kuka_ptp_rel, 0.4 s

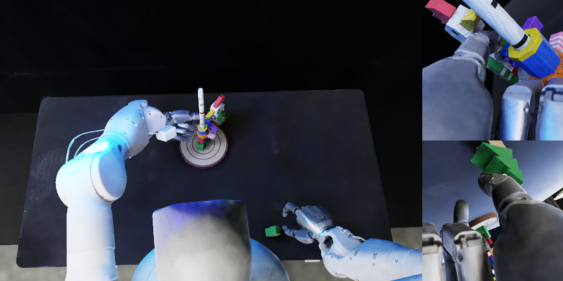R joints 129 -75 -98 123 -92 -44 -10, 253 -231 51, 7 48 -88, -99 12 -2, 27, tips -46 -76 201, -44 -111 200, -26 -75 100, -5 -78 94, 13 -85 83. L joints 102 -8 -69 51 75 29 -29, 550 6 142, -7 -100 -2, -1 2 -100, 32, tips -44 76 196, -44 115 197, -25 76 99, -4 79 94, 15 84 84. Camera 67 -8 1231, 36 0 -93, -1 -100 -1

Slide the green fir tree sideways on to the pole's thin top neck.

R: PTP_REL {A1 1.01, A2 -0.49, A3 -4.51, A4 2.60, A5 -6.45, A6 -0.13, A7 -0.12}
R: GRIP(28.9)
L: GRIP(34.2)
